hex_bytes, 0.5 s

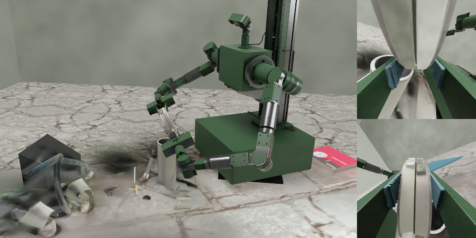R -82 601 1770, 15 2 -99, -90 42 -13, 39. L -21 706 1686, -15 1 99, 90 -42 14, 39. Camera 1008, 0 34 94, 100 0 0

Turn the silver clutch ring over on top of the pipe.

73C9757E178984BCA7FFF7AC8907FD79B7AA341FFF
